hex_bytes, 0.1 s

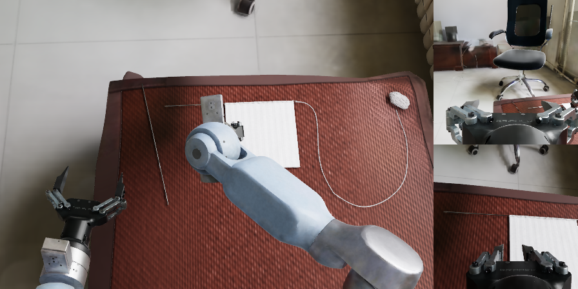R 21 1216 578, 10 84 53, 99 -14 4, 32. L -234 1067 417, 11 28 95, 99 2 -12, 103. Camera 1267, 0 92 40, 100 0 0

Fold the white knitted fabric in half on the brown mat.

7FB7FC7FF800800800B25800800800800800800000
